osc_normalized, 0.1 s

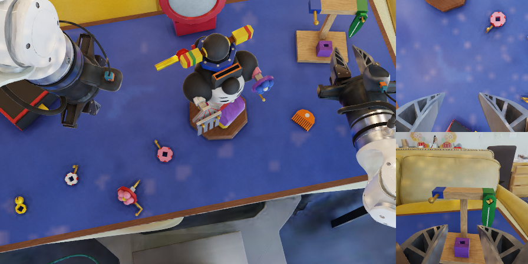R 441 -309 331, 97 -7 -22, -8 -100 -1, 31. L 416 156 363, 16 -17 -97, -92 32 -21, 37. Camera 78 31 1036, 34 -5 -94, -15 -99 0

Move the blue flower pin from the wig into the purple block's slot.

[-0.060, 0.063, 0.015, 0.008, -0.017, 0.037, 0.20, -0.006, -0.048, 0.037, -0.062, 0.006, 0.041, 0.05]
